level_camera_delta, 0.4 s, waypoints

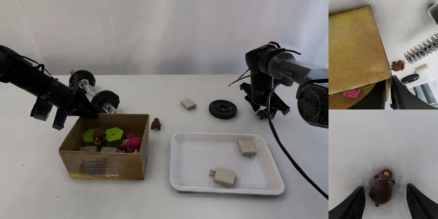R 316 430 558, 35 92 19, 50 -1 -87, 49. L -198 362 467, 66 73 17, 6 -27 96, 6. Camera 457, -1 60 80, 100 1 0

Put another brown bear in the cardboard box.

R503508504502501500501 L500500500500500500495
